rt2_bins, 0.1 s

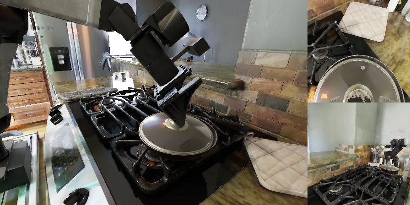R 420 -277 136, 54 -35 -76, -55 -83 -1, 74. Camera 167 -536 307, 53 77 -36, 82 -57 1

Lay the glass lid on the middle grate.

0 128 128 128 128 128 128 0
